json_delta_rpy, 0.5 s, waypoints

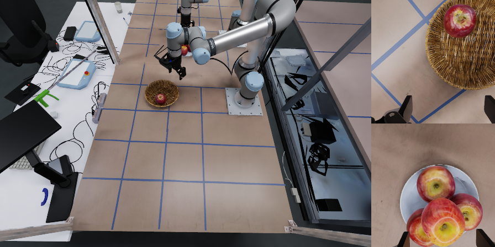R 452 -171 163, -1 0 -100, -95 -32 1, 81. L 506 351 224, 0 0 -100, 77 -64 0, 88. Camera 452 1122 1017, -2 -47 -88, -100 -2 3

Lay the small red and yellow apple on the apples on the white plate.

{"right": {"position": {"x": -0.6, "y": 0.8, "z": 67.8}, "rotation": {"roll": 0.0, "pitch": -0.2, "yaw": 0.0}}, "left": {"position": {"x": -0.1, "y": 0.0, "z": 0.0}, "rotation": {"roll": 0.0, "pitch": -0.1, "yaw": 0.0}}}
